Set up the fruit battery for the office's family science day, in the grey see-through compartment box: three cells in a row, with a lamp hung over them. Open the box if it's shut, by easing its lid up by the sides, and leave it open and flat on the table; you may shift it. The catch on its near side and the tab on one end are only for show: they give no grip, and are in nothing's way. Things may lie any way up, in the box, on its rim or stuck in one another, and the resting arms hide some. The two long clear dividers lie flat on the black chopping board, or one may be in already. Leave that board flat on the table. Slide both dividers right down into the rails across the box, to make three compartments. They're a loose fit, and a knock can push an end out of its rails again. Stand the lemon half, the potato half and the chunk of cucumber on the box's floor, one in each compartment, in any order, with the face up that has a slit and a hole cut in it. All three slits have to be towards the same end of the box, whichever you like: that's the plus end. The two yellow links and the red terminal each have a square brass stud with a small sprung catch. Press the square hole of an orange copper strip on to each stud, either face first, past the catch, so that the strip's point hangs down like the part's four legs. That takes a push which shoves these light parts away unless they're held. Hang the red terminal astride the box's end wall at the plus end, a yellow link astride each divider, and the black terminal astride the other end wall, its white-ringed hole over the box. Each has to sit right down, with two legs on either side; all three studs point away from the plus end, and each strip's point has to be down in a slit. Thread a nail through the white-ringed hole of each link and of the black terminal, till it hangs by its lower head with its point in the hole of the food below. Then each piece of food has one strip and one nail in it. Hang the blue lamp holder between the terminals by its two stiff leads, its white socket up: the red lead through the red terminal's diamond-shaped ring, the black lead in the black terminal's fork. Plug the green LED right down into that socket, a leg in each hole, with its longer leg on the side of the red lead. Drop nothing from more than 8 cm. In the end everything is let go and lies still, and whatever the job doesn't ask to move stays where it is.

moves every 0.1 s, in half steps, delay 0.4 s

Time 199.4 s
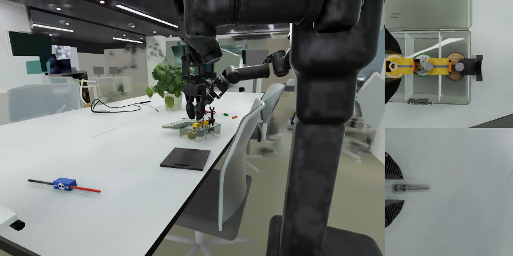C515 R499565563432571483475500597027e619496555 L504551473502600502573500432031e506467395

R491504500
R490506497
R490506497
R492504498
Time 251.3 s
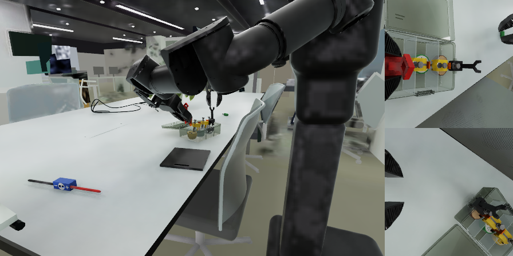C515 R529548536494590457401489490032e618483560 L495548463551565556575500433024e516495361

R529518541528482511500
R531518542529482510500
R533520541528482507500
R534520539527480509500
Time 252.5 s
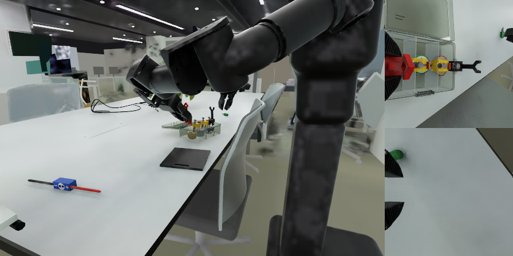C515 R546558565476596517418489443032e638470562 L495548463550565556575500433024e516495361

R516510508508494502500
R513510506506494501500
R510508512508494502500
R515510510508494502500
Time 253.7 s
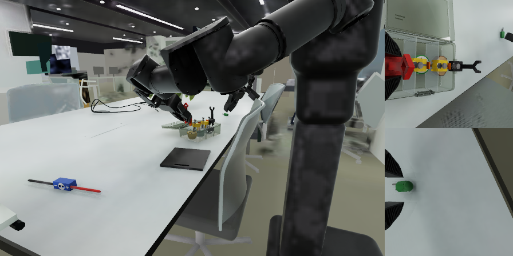C515 R553562575465587534428499430032e646463560 L495548463550565556575500433024e516495361

hold
hold
hold
hold
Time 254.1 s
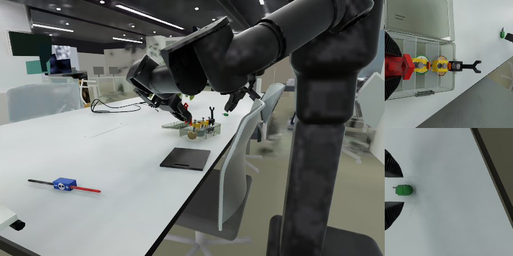C515 R554563576464586536430500429032e646462560 L495548463550565556575500433024e516495361

L500506500
L500512500503502499490
L500512500
L501514498
L503514499
L504512497
L503512499
L500514500
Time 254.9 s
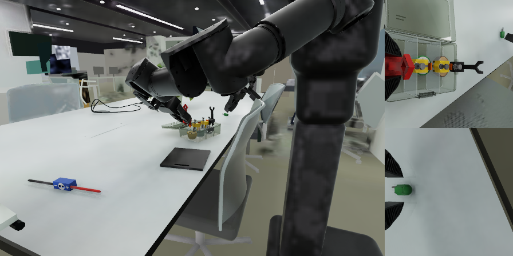C515 R554563576464586536430500429032e646462560 L495550464551565557574500433024e516496362

L503512499
L503512499
L502514501
L503514499
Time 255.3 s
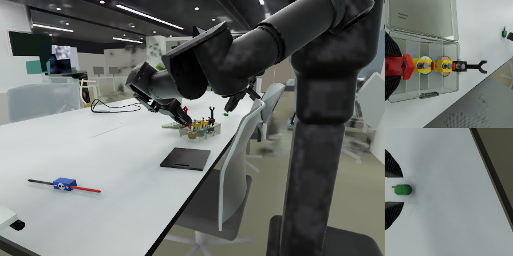C515 R554563576464586536430500429032e646462560 L495552463551565557574500433024e517497363

L501514498
L501514498
L503512499
L502510501
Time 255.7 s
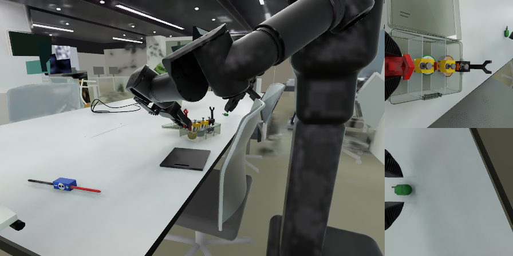C515 R554563576464586536430500429032e646462560 L495555464551565557574500433024e517498363

L502510501
L503506499
hold
hold
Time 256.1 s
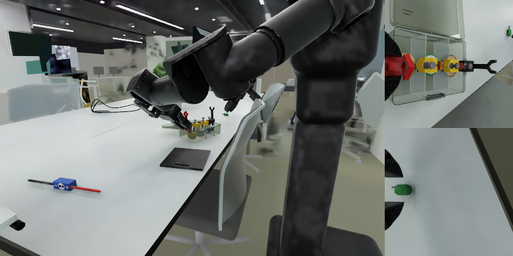C515 R554563576464586536430500429032e646462560 L495557463551565557574500433024e517498364

hold
L500502500500500500514
L500500500500500500509
L500500500500500500506
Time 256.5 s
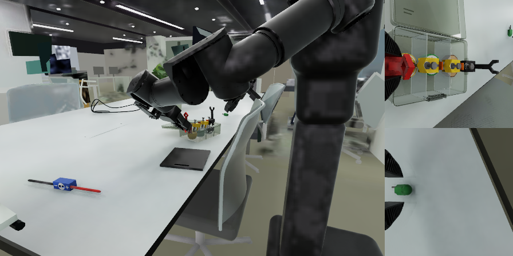C515 R554563576464586536430500429032e646462560 L495558464551565557574500433024e517499364

hold
hold
hold
L492490489
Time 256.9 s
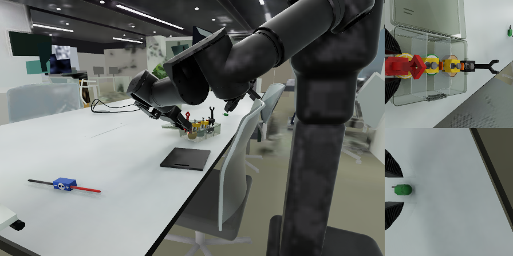C515 R554563576464586536430500429032e646462560 L495558464551565557574500433031e517499364

L483478480
L475470474
L476468477
L485482486
L494492495
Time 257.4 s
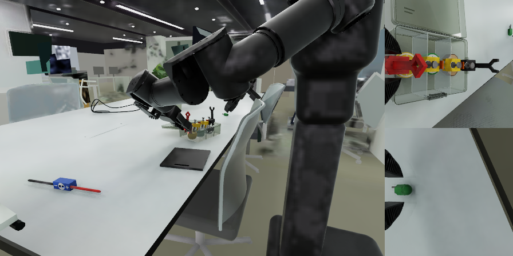C515 R554563576464586536430500429032e646462560 L494557462551565556574500433032e517498364

L498498499
hold
hold
hold
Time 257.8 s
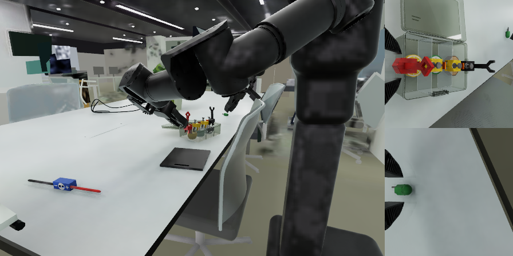C515 R554563576464586536430500429032e646462560 L491553459551565557574500433032e517496362

hold
L485502477496484498490
L468504451493470496490
L462508437490464497493
L467508441490464497500
L468506442493464496500
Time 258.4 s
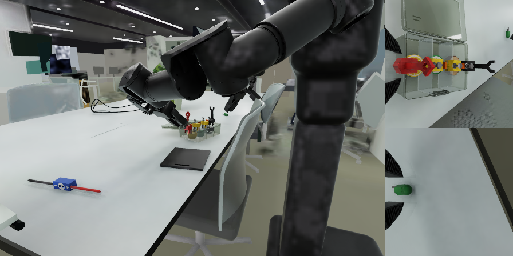C515 R554563576464586536430500429032e646462560 L490553458550565557576500435030e517496360

L465506440493464496500
L466508438490464497500
L467508441490464497500
L467508441490466497500
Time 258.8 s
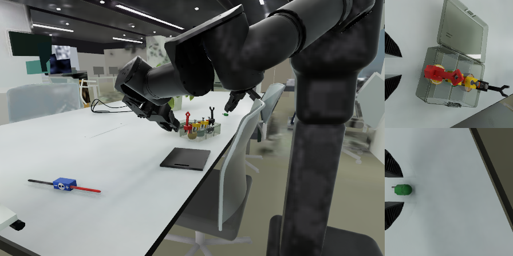C515 R554563576464586536430500429032e646462560 L482554447535568565590495456023e521493349

L465508440490466497500
L465506440490464497500
L465506440490464497500
L467506441490464497500
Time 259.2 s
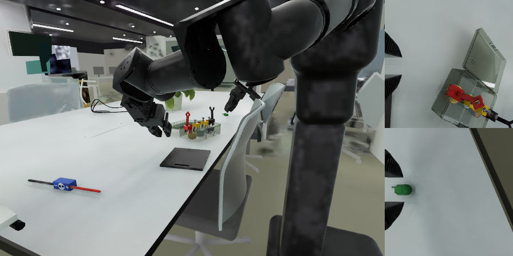C515 R554563576464586536430500429032e646462560 L474556435519571568598490483023e525488339

L465508440490464497500e520494478
L465508440490464497500e518496482
L465508440493464496500
L466506438492464498500
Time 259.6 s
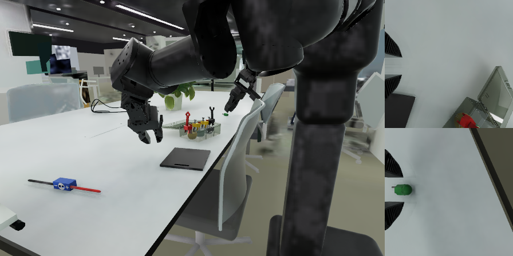C515 R554563576464586536430500429032e646462560 L466557422502576565599488510023e529485332

L464508438490464497500
L464508438490464497500
L462506437490464497500
L463506435491464496500
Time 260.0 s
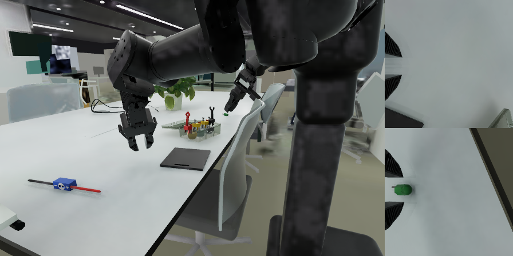C515 R554563576464586536430500429032e646462560 L459558411487579559592488537023e532483329

L462506437490464497500
L462508437490462497500
L464508442491464496500
L465508440491464496500
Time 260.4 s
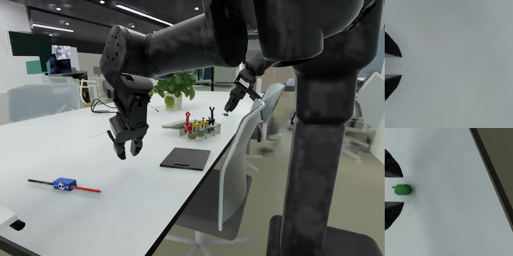C515 R554563576464586536430500429032e646462560 L451560398475584549579489560023e533482328

L462504441492464498500
L465504445492466498500
L471504455495472497500
L477502466496478498500
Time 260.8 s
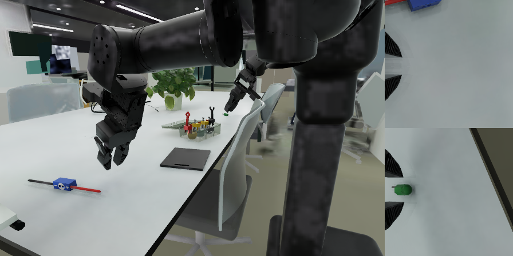C515 R554563576464586536430500429032e646462560 L444562387466587536562492578023e532482328

L486500480496488500500e497516510
L490502484498490499500e497516510
L491504482498488499500
L491504478496488498500
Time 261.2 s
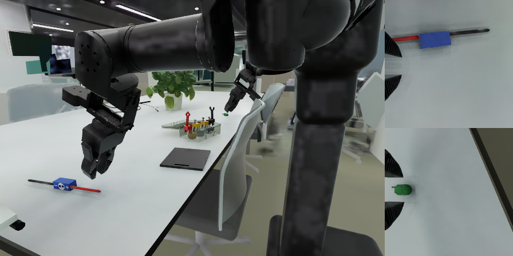C515 R554563576464586536430500429032e646462560 L437563375460589521540496592023e530484331

L494502486498492499500
L492500489498492499500
L492500489498492499500
L493502492498494499500
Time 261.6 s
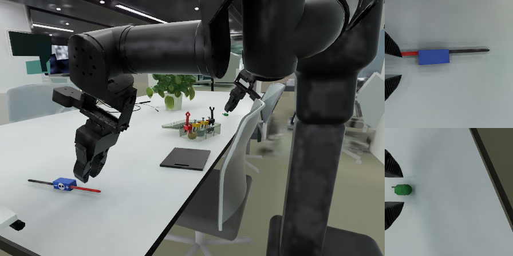C515 R554563576464586536430500429032e646462560 L434563370459590516532498595023e529487333

L495502488498494499500
L495500491498494499500
L496500494
hold
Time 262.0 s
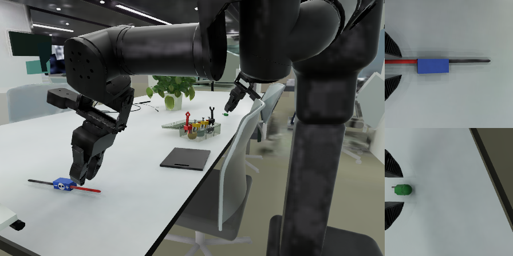C515 R554563576464586536430500429032e646462560 L433563368459590512527499596023e528487334

hold
hold
hold
R496510503 L497508501
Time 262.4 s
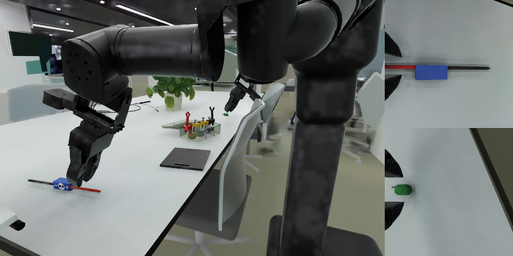C515 R554563576464586536430500429032e646462560 L432564367459591510523500597023e528488335

R495516506 L494514504
R495516506 L496518504
R497510505 L496510503
R498510504 L497508501500502500500
R497510505 L495508502
R496512504 L495512502
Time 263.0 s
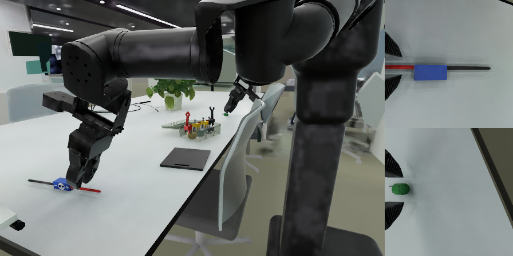C515 R553564576463586536430500429032e646464560 L431565367459591510524500597023e527488336

R496512504 L495512502
R497512505 L496510503
R498506504499500497475 L497504501502500501477
R500502500499500497475 L497502501502500501477
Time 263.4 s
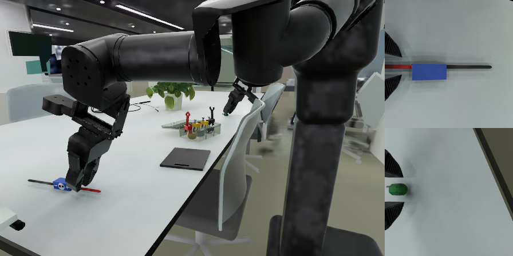C515 R552566578463586536430500429032e645465561 L430567367459591510524500597023e527489337

R497498501500500500482 L500502496500500500486
R501500503502500501492 L502502496498500499495
R499500502502500501492 L502502496498500499495
R500500500500500500492 L502502496498500499495
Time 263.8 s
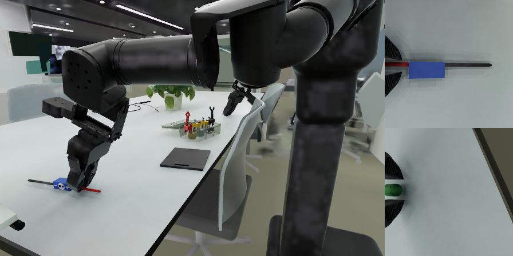C515 R552568578464587535430500429022e644467561 L430569368459590511525499597010e526490338

hold
hold
hold
hold
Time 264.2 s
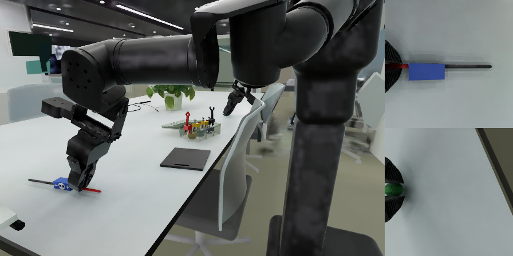C515 R552568578464586536430500429016e644467561 L430569368459591511525499597006e526489338

R494480495504492497490 L503466504498506504495
R488462488505484494490 L505430509499514506495
R478462482510476494490 L506418523498522513495
R474474480512470493490 L511428537497528516495
R480488481507480495490 L513458533497522510495
R479486483507480495490 L514466536497522510495
R477486480511472492490 L521462548496528513495
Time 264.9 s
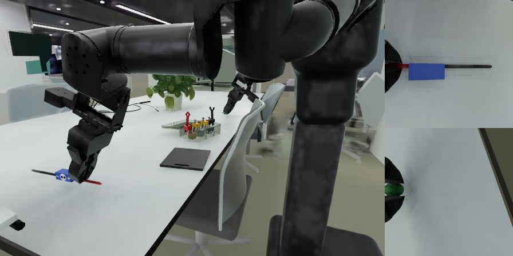C515 R552565576465587535434503425016e644466561 L431563369459590512529501596006e527487336

R478486485507480495490 L518470540497522510495
R479486483507480495490 L521476544497522510495
R477484480511474492490 L524472552496528513495
R478486482507480495490 L522478546497522510495
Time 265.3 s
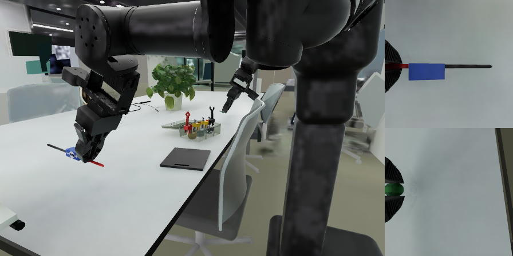C515 R548562572464587534451513414016e641468561 L433551377453586519547507588006e530482330

R478486482509478495490 L523482545497522510495
R478486480511472492490 L524478554496528513495
R478486480506480496490 L522482546497522510495
R477484484506480496490 L524484547498522508495
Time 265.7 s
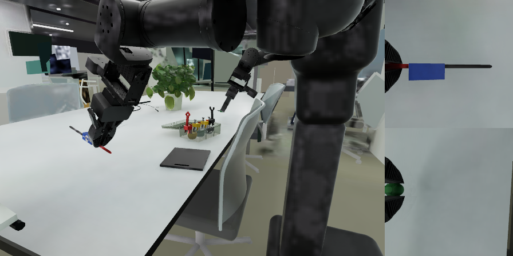C515 R544560568463587533467521408016e637471562 L437545386450583525561513578006e532479327

R479486479511472492490 L526482555496528512495
R478486482507480495490 L523484549497522510495
R478486480507480495490 L523486549497522510495
R477484480511472492490 L524482559496528513495
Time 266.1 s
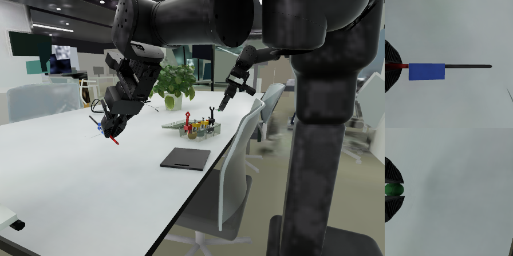C515 R541558565462587532483528405016e633473562 L442542395448580531571520567006e534478326

R480488481507478495490 L524486550497522510495
R481488480507480495490 L524488550500522509495
R479488479511474492490 L526486560498528513495
R479488479507478495490 L524490550497522510495e499514506
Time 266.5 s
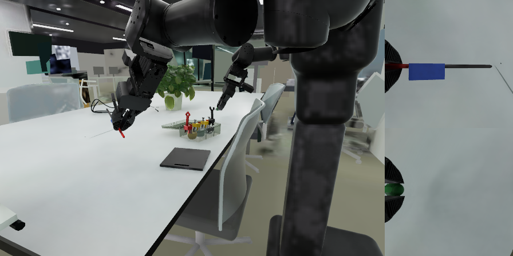C515 R538555561462587531502534406016e628475562 L446539405448577538580528553006e534478325

R481488480507478495490 L525490553497522510495e496516507
R479486479511472492490 L530488562496528512495
R481488480507478495490 L526492551498522508495
R481488480507478495490 L524492550500522509495
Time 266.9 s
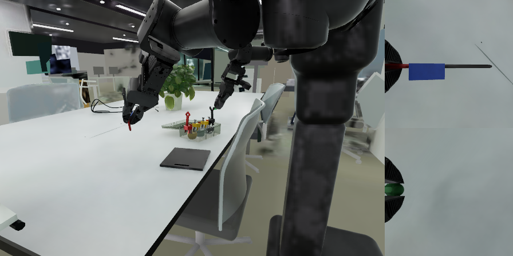C515 R534554558462588530518539409016e622477562 L450537414449574544585535540006e533478326

R480488477511474492490 L528490561498528513495
R482488478507478495490 L528492552498522508495
R483488480508478493490e472466502 L526492551497522510495
R481486480512474490490e466458501 L528490561496528513495
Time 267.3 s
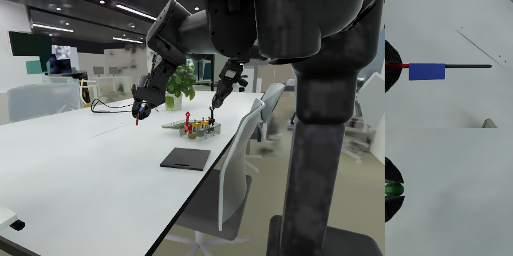C515 R531551554462588528536542417016e616477561 L455535426452571551587542524006e532481328

R481486484509478495490 L527494554498524508495
R484488483507478495490 L524494550498522508495
R482488478509472491490 L527494558496528512495
R484490479510478494490 L526496551498522508495
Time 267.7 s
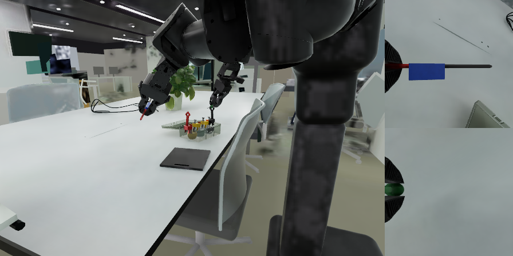C515 R527549549463589527552544427016e610473561 L459534436455569557586550507006e530483330

R485490481510478494490 L524496547497520510495
R480488477509472491490e468446493 L527494558496528513495
R483488480507478495490e472450493 L524498550498522508495
R484486488510478494490 L520498546498520508495e490518524
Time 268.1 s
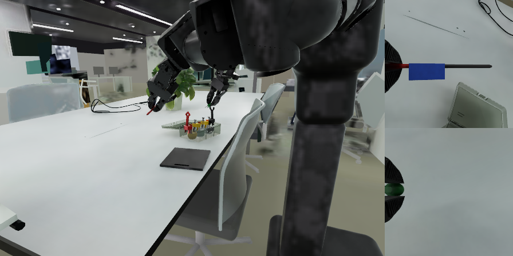C515 R524547545463589526566545439016e605467561 L465533447461567563582556491006e528485334

R481488480512472490490 L525496557496528512495
R484490483510478494490 L525498548498522508495
R486490484510478494490 L520500546497520510495
R482488478509472491490 L525498557496528513495
